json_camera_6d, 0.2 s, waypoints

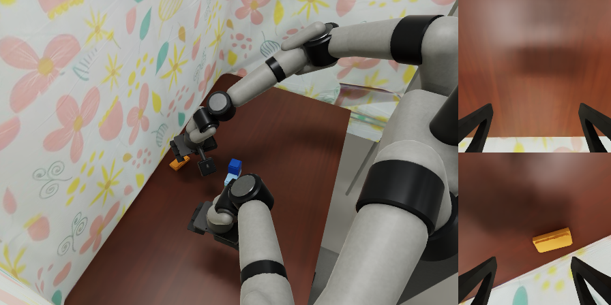R -112 3 1047, -14 41 90, -89 35 -30, 78. L -18 200 795, 1 60 80, 91 32 -25, 89. Camera 930, 0 -59 -81
{"right": {"position": [-0.112, 0.003, 1.047], "rotation": [0.436, 0.843, -0.315, -0.889, 0.349, -0.298], "gripper": 0.078}, "left": {"position": [-0.018, 0.200, 0.795], "rotation": [0.404, -0.731, 0.550, 0.915, 0.319, -0.248], "gripper": 0.089}}

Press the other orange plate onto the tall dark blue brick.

{"right": {"position": [-0.132, 0.005, 1.063], "rotation": [0.513, 0.819, -0.257, -0.840, 0.417, -0.346], "gripper": 0.082}, "left": {"position": [-0.018, 0.200, 0.795], "rotation": [0.404, -0.731, 0.550, 0.915, 0.319, -0.248], "gripper": 0.089}}
